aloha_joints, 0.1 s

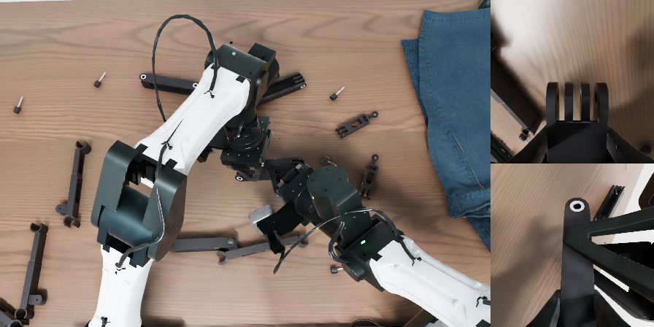R joints 37 77 27 18 -3 -98, 293 -24 113, 66 54 -53, 34 42 84, 19. L joints -31 129 108 -82 17 -105, 311 14 92, -32 -16 -93, 93 -24 -28, 33. Camera 30 19 907, 34 1 -94, -2 -100 -2
[-0.543, 2.245, 1.887, -1.425, 0.305, -1.831, 0.36, 0.647, 1.349, 0.467, 0.323, -0.051, -1.705, 0.21]

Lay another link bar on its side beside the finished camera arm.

[-0.543, 2.245, 1.887, -1.425, 0.305, -1.831, 0.28, 0.647, 1.349, 0.467, 0.323, -0.051, -1.705, 0.12]
